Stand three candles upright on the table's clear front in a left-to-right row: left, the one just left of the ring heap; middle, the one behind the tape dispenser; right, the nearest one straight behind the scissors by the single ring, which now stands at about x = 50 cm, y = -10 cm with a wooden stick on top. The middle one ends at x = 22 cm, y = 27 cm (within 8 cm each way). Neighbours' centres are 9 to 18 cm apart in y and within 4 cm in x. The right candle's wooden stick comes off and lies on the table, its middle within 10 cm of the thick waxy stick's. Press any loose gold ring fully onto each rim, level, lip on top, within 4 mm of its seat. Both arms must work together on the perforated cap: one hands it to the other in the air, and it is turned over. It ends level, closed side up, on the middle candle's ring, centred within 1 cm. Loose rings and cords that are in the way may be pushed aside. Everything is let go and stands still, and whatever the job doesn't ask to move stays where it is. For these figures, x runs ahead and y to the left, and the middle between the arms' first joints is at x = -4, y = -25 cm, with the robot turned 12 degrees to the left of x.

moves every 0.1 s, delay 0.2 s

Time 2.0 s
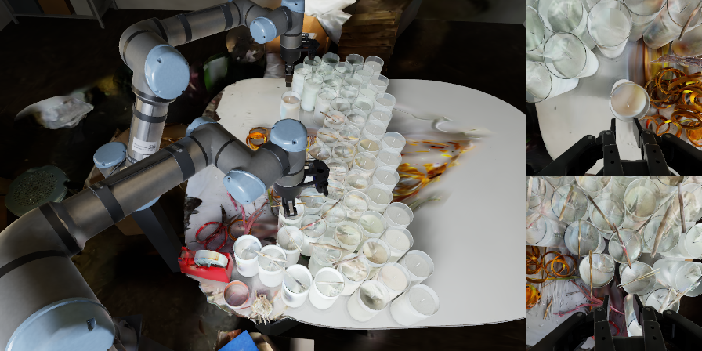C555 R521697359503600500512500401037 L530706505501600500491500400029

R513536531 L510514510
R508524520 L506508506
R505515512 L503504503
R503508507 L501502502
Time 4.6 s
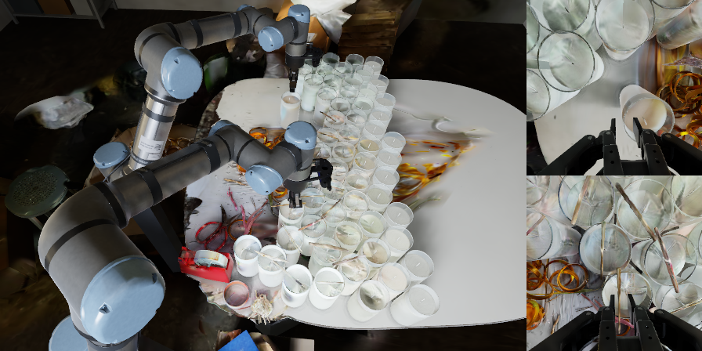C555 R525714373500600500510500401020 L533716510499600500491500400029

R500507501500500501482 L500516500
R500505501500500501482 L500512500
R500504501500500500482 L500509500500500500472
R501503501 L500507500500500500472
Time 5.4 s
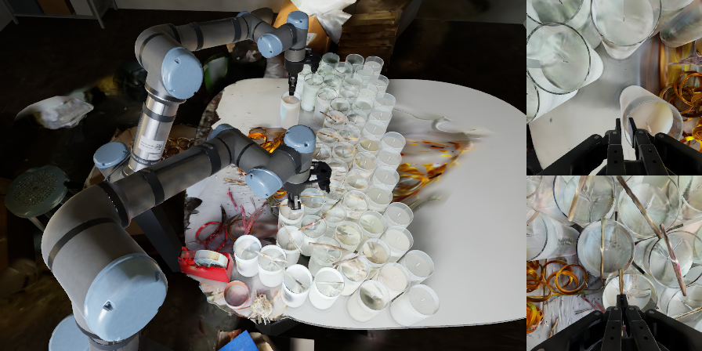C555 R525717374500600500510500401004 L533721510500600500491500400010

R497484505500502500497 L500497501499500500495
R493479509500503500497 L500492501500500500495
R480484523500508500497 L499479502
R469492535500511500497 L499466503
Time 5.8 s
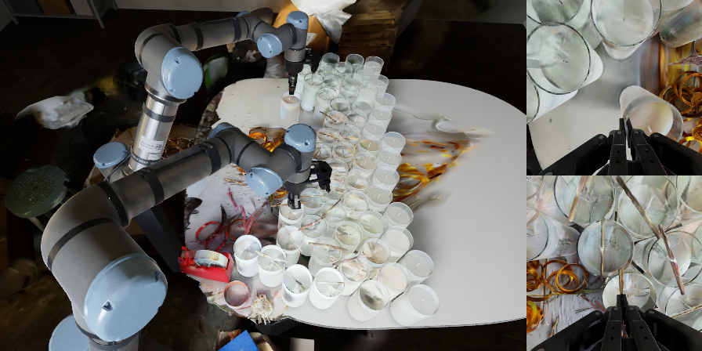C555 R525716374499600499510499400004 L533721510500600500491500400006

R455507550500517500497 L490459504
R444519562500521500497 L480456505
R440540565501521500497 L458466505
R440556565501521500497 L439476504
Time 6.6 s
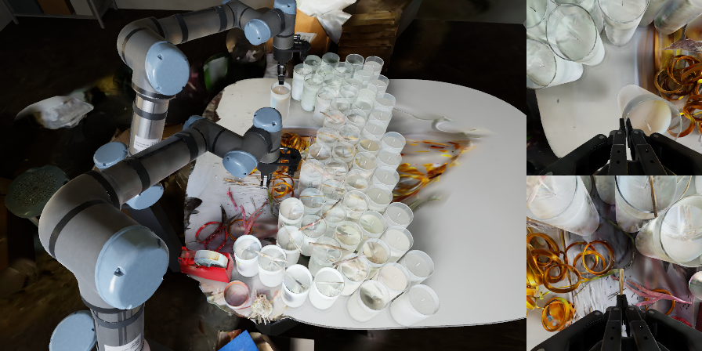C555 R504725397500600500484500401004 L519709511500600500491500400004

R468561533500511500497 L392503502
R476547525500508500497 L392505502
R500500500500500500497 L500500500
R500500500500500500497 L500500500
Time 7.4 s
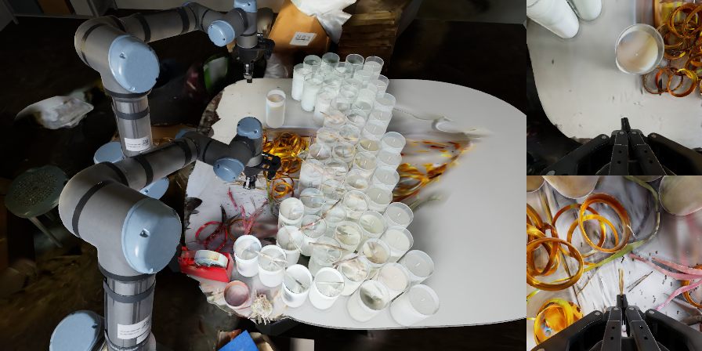C555 R493744408499600500471500404004 L490709513500600501491501400000

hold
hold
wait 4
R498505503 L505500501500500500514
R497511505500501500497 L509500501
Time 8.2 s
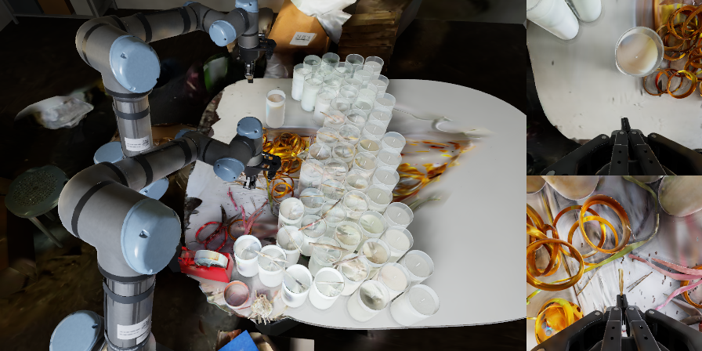C555 R493744408500600500471500404004 L490709512500600500491500400000

R494519507500502500497 L522501501500500500513
R492527509 L533501501500500500513
R492529507 L550502501500500500516
R494528505 L562504501500500500513
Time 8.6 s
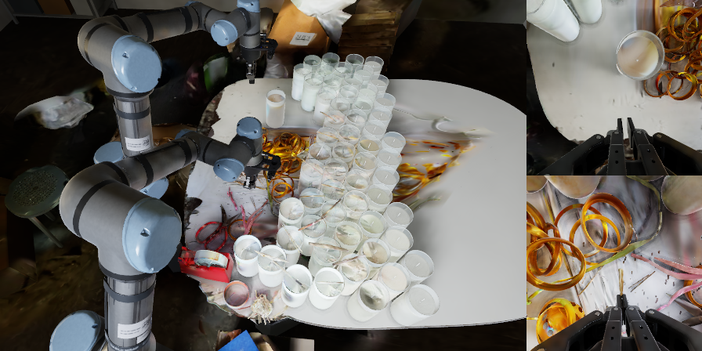C555 R493745409500600501470501405004 L493709513500600500491500400013

R496525503 L564508500500500500515
R497523501 L562512498500500500515
R498517500 L550513498
R498512499 L538513497
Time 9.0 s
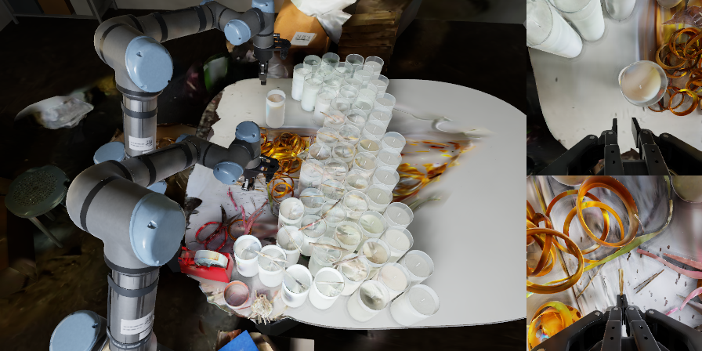C555 R492751411500600501469501405004 L506709513500600500491500400026

R498508499 L524509498
R498505499 L514506498
R498505499499501500514 L507503499
R499504499499501500514 L504502500
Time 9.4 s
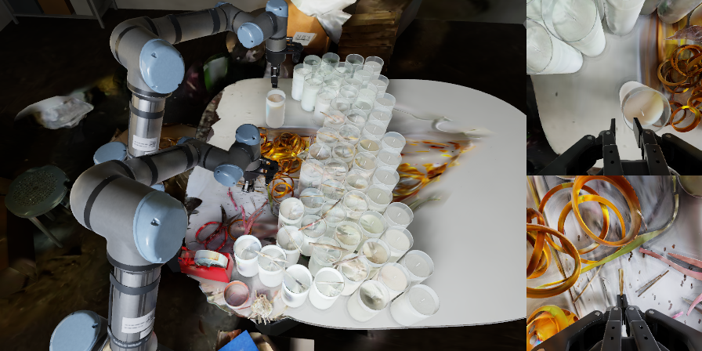C555 R492754411500600501469501405004 L516712513500600500491500400029

R499504499499501500514 L502501500
R499503499499500500514
R499502499499500500509
R499502499
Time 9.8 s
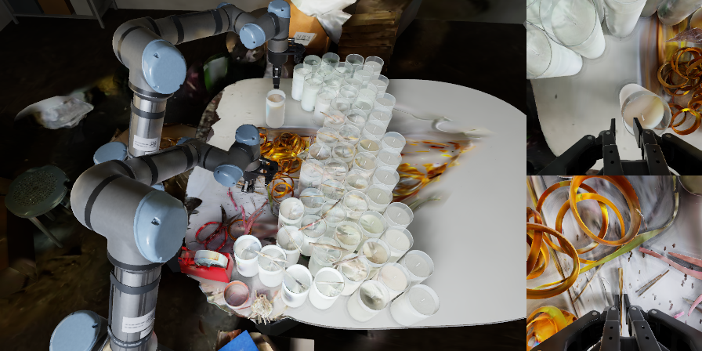C555 R492755411500600500469500405013 L517713512500600500491500400029

R499502499
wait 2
R500496499 L500505500
R500489500 L501511500
R500475498 L501518500
R501461496 L500523499499500501495
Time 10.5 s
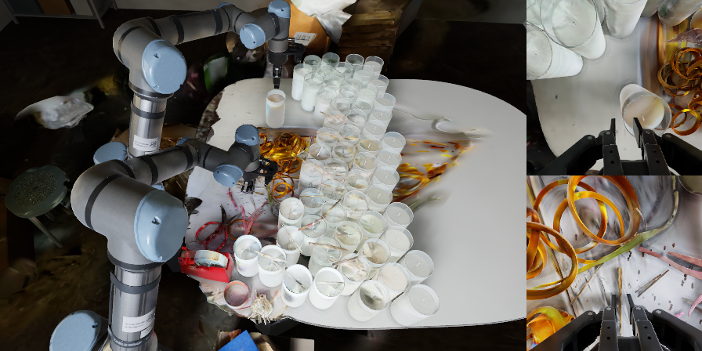C555 R491755411500600500469500405018 L518713513500600501491501400029

R502445486 L500525499
R503434475 L500524499
R505423463 L499519499
R506414454 L499513499
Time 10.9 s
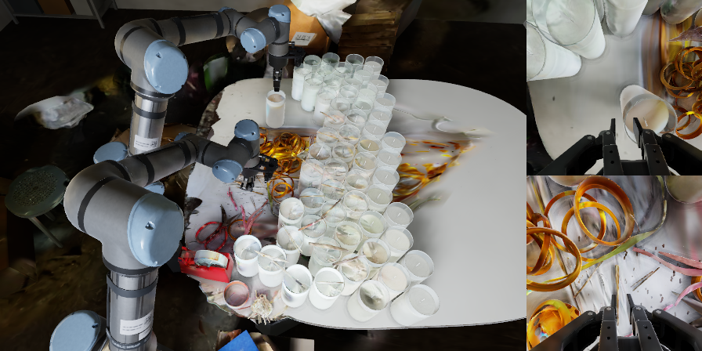C555 R491748409500600499469499405018 L518718513500600500491500400027

R506410444 L499508499500500500476
R505409438 L499505499500500500476
R502415428 L499504499500500500476
R500422420501498500500 L499503499
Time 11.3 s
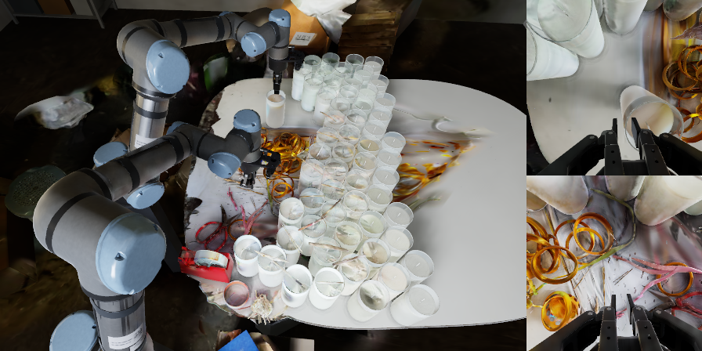C555 R493728399500600499469499405018 L518721513500600500491500400024

R496437409501497500500 L500502499500500500489
R493450402501495500500 L500501500500500500495
R490464396501494500500 L499496500500500500495
R488474392500493500500 L499491500500500500495
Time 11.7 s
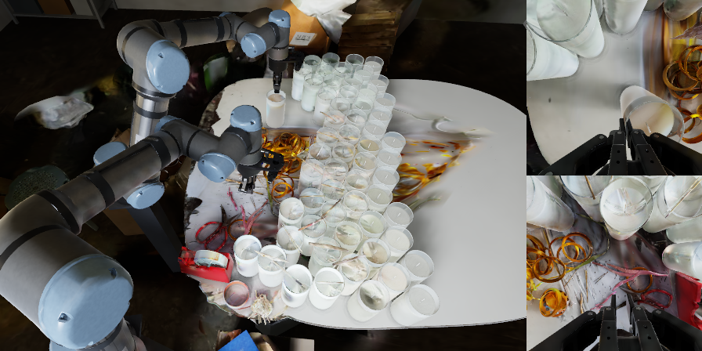C555 R493709381500600500470500405018 L518721513500600500491500400005

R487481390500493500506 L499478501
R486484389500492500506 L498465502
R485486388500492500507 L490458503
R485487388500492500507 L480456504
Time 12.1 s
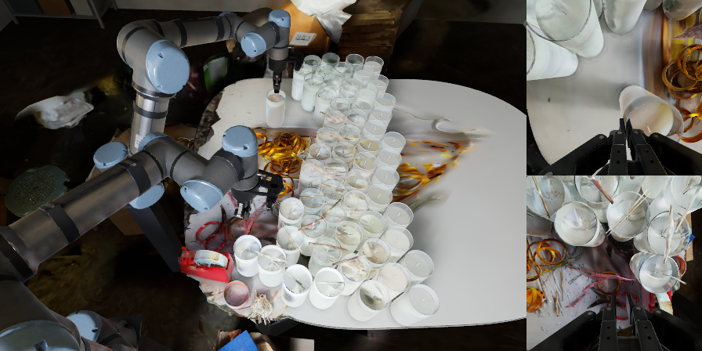C555 R491702356500600500475500403018 L518720512500600500491500400005

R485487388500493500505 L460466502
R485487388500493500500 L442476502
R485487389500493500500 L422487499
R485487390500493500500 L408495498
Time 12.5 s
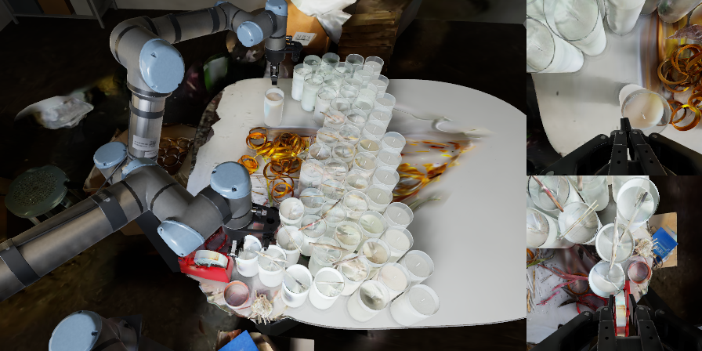C555 R487699329500600500481500402025 L513711513500600500491500400001

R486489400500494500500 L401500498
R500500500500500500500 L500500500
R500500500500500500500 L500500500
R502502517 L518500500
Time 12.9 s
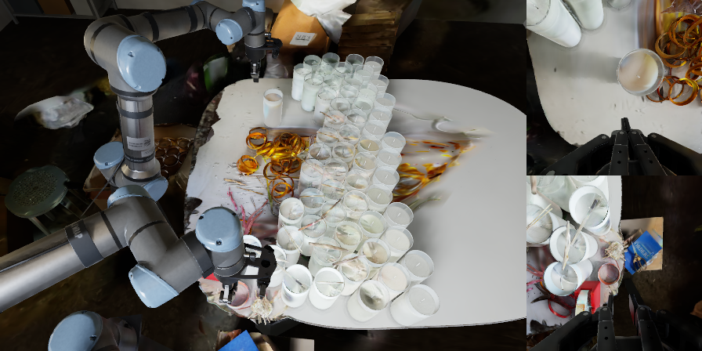C555 R485696304500600500487500401026 L494709513500600500491500400000

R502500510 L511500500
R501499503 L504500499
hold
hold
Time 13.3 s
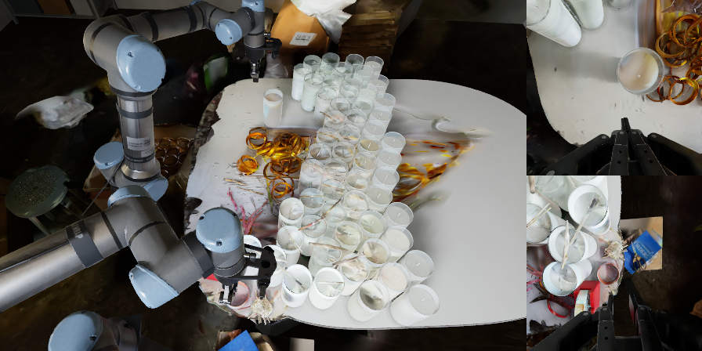C555 R485696305499600499486499401026 L496709514500600500491500400000

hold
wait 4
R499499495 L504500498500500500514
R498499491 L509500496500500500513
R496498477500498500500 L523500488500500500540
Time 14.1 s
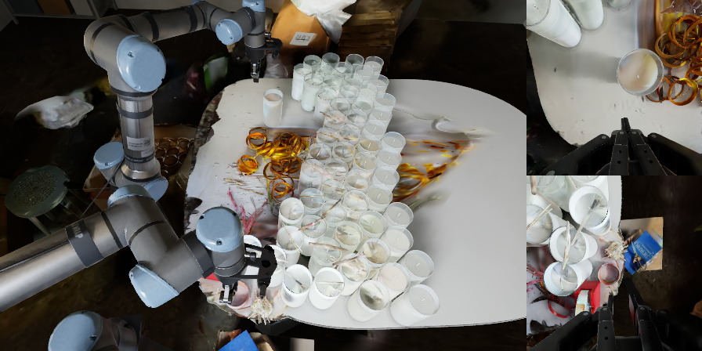C555 R485696306500600500486500401026 L496708513500600500491500400000

R493497464 L535500482500500500540
R491496453500497500500 L543505477500500500540
R490496446500496500500 L546509475500500500540
R491496452500497500500 L540519478500500500540
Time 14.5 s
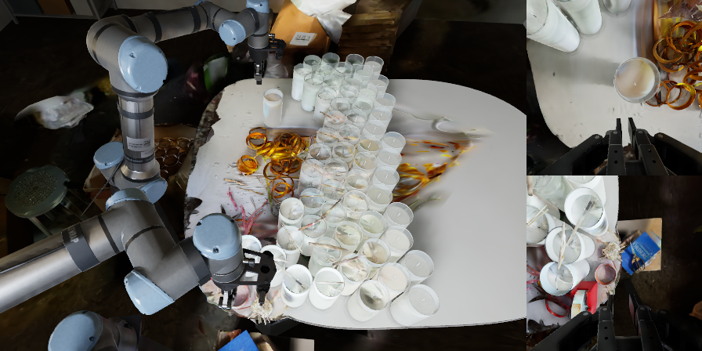C555 R484695301500600500487500401026 L501708511500600500491500400020

R492497460 L533528482500500500540
R494499473 L524529488500500500539
R496500484 L516528492500500500535
R497501491 L509521494500500500524
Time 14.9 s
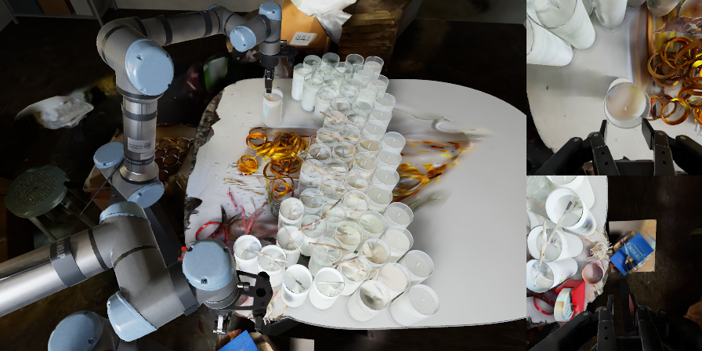C555 R483694290501600500490500401026 L511712506500600500491500400059

R498501496 L505515496500500500511
R498501498 L502509498
R499501499 L501505499
L500503499
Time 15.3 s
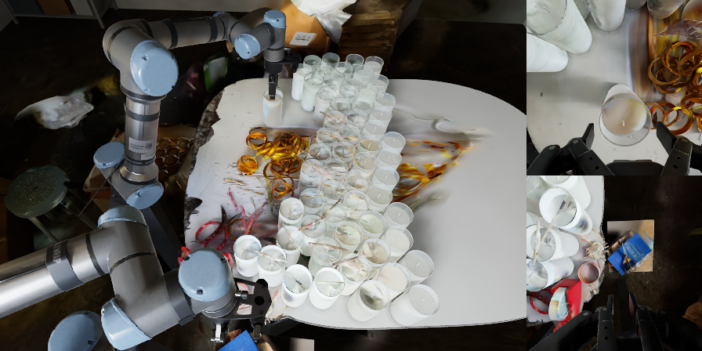C555 R482693287501600500490500400026 L514717504500600500491500400088

L500502499
L499502499
L499502500
L499502500
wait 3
L499504500
L500507500
L500512500
L500516500
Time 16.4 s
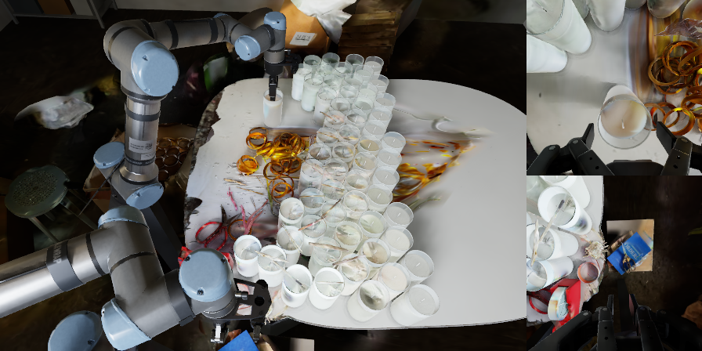C555 R482694287500600500490500400026 L514718504500600500491500400088

L500518500
L500518500
L500514500
L500509500
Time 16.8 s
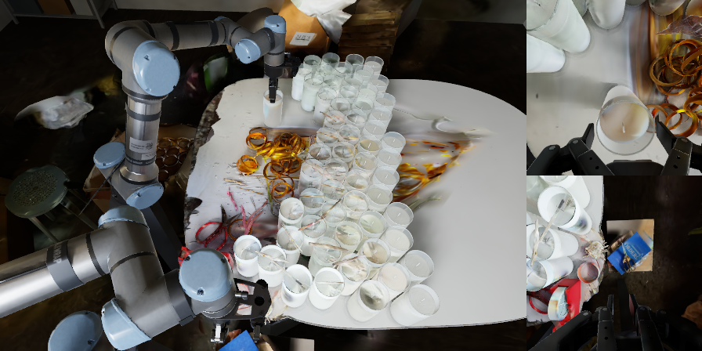C555 R482694287500600500490500400026 L514722504500600500491500400088

L500506500500500500473
L500503500500500500473
L500502500500500500473
hold
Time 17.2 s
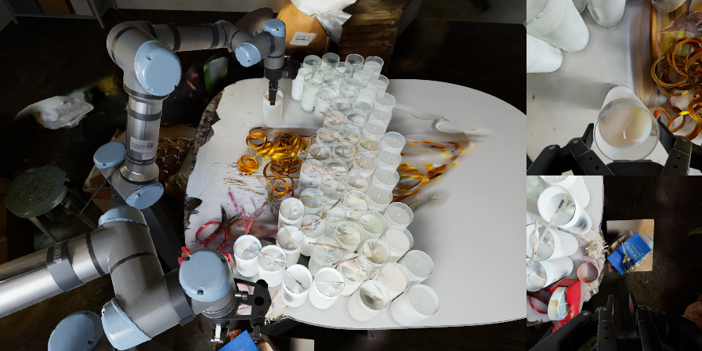C555 R482694287500600500490500400026 L514725504500600500491500400088

L500500500500500500479
L500500500500500500478
L500494500500500500478
L500488501
L496479502
L492471503
L476471504
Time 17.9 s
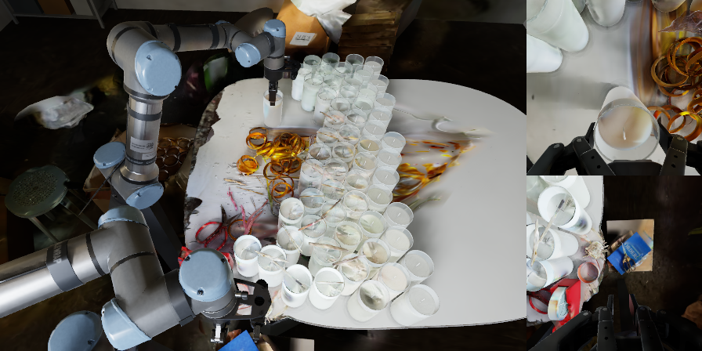C555 R482694287500600500490500400026 L514725504500600500491500400082

L460475502
L438483500
L420490498
L409494497
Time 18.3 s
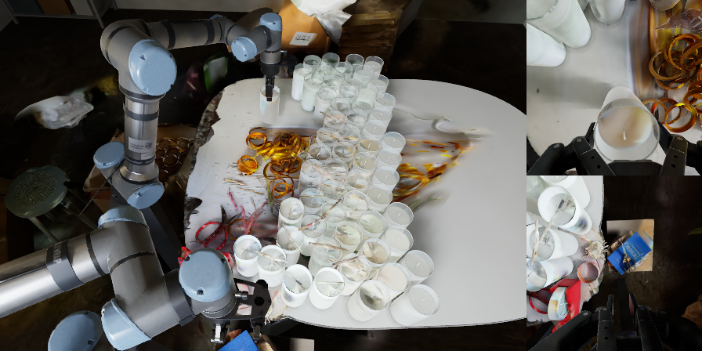C555 R482694287500600500490500400026 L509719505500600500491500400082

L402496496
L406501496
L412504495
L430505496
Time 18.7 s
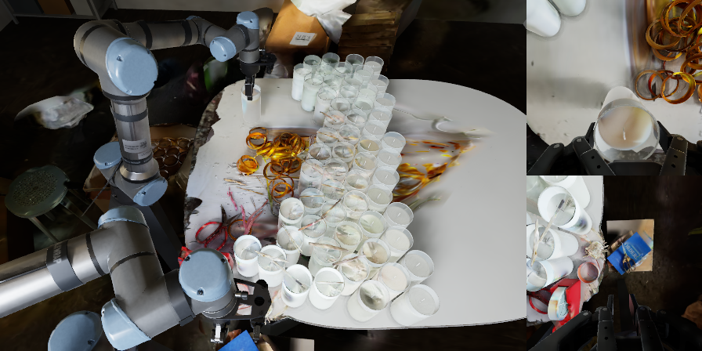C555 R482694287500600500490500400026 L488718504500600500491500400082

L446505496
L466503498
L480500499
L490499500
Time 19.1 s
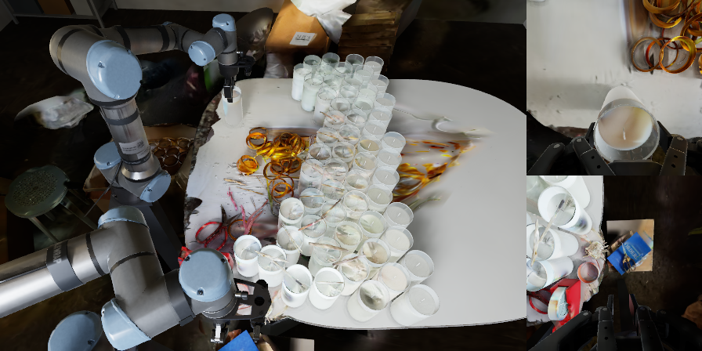C555 R482694287500600500490500400026 L470720503500600500491500400082

L495497500
L498497500
L499497500
L500497501
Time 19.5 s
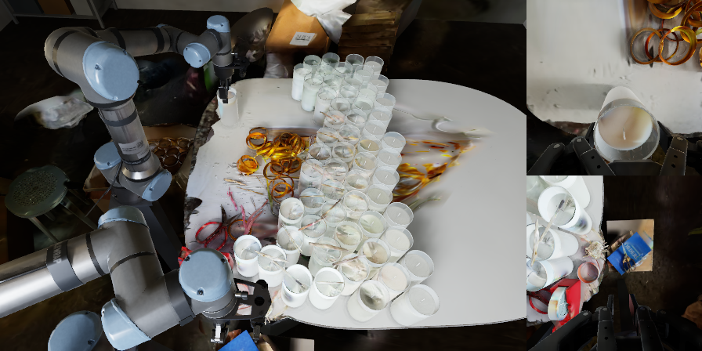C555 R482694287500600500490500400026 L466721503500600500491500400082

L500497501
L500497501
L500496501
L501497501
L501497500
L501497500
L501497500
L501500500
L501504500
L501507500
L500510500
L500511500
L500510500
L500507500
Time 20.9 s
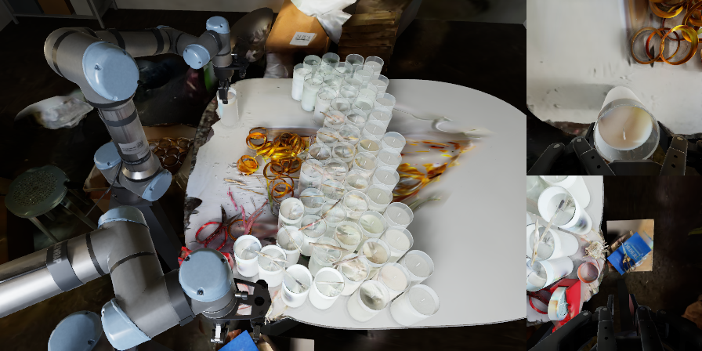C555 R482694287500600500490500400027 L466722503500600500491500400082

L500505500
L500503500499500500514
L500503500499500500506
L500502501499500500506
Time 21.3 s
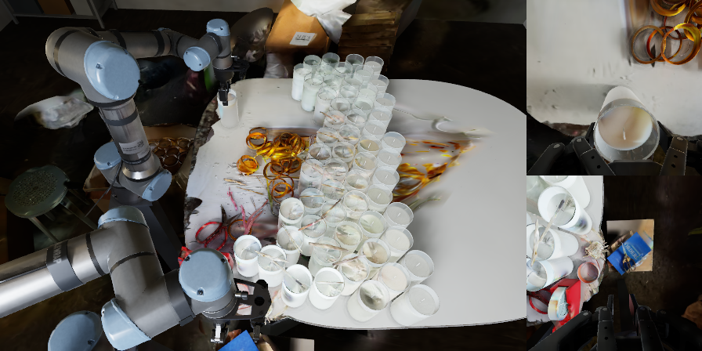C555 R482694287500600500490500400027 L466724503500600500491500400082

L500501501500500500506
L500501501500500500505
hold
hold
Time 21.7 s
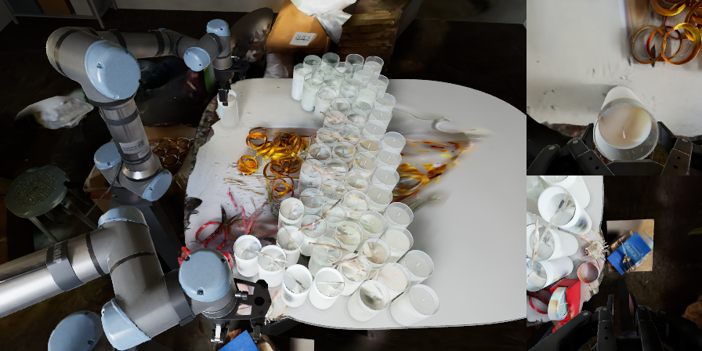C555 R482694287500600500490500400027 L466724503500600500491500400088

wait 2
L500495500
L500490500
L500478500
L500467500
L508463499
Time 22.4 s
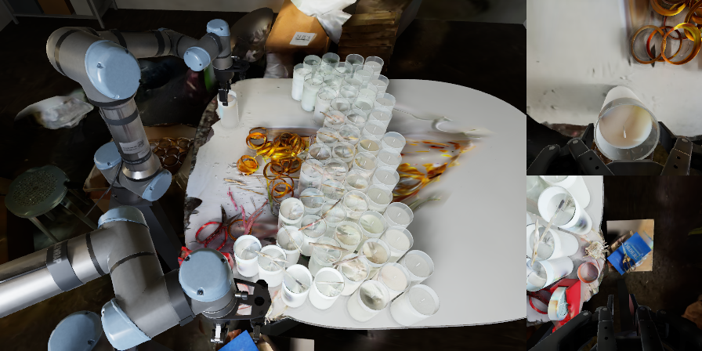C555 R482694287500600500490500400027 L466724503500600500491500400088

L515463498
L534470495
L551476493
L563494491497503499488
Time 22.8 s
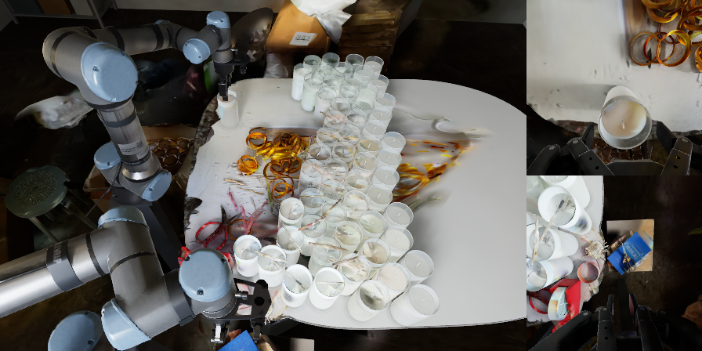C555 R482694287500600500490500400027 L467716503500600500491500400088

L570509489494506497488
L569534488488512493460
L566554487483518490460
L556565487481520489460
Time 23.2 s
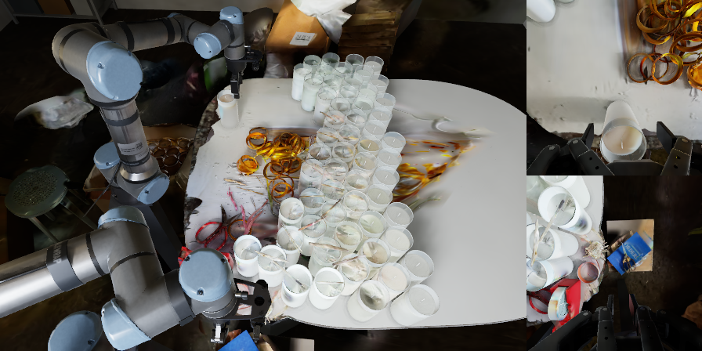C555 R482694287500600500490500400027 L481714501501600498489498401083

L548570488480521489460
L536567488485515491466
L527563488490510494480
L518551490494505496488
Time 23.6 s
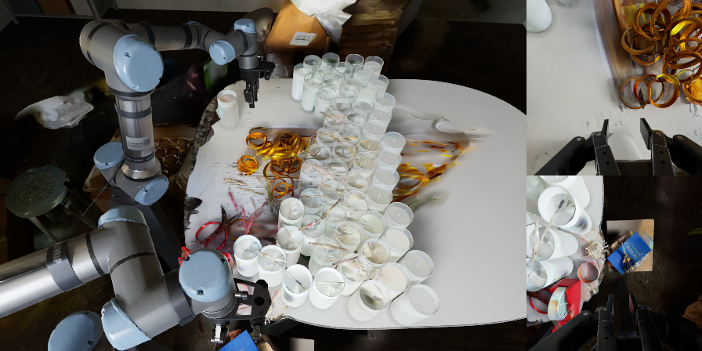C555 R482694287500600500490500400027 L495728498507598482473485405045

L511541491497503498492
L506527493
L503516495
L502509497
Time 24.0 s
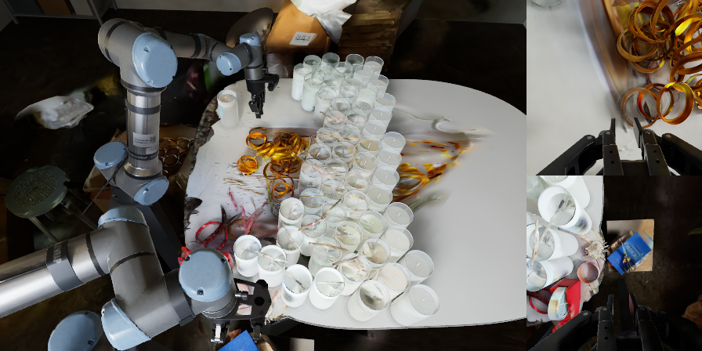C555 R482694287500600500490500400027 L500741496510596475467480408029

L501504498
L501502499
hold
hold
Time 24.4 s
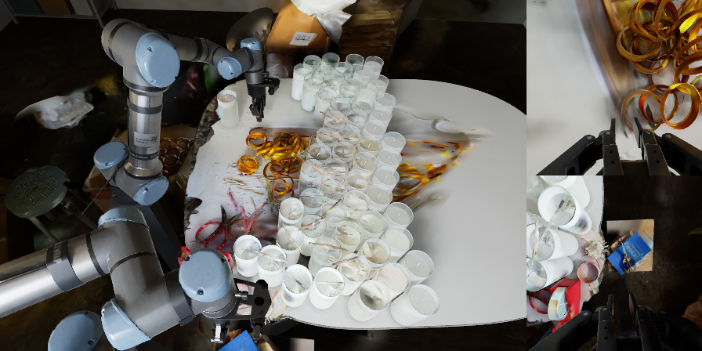C555 R482694287500600500490500400027 L500744495510596475466480408029

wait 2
L500503499
L501508498
L501515496499500501495
L502520495499500501495
L502521495499500501495
L502521495
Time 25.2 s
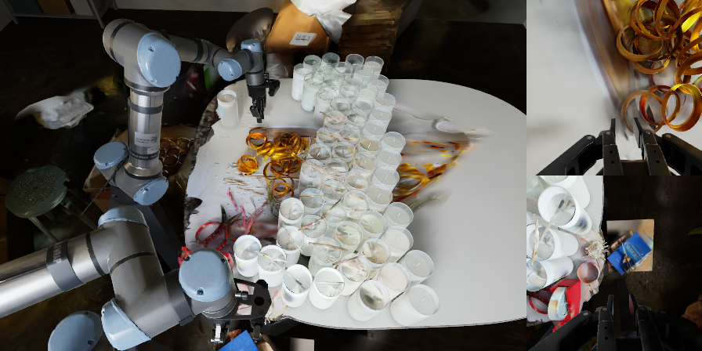C555 R482694287500600500490500400027 L501746494510596475466479408029

L502519495
L502517496
L501512497
L501508498
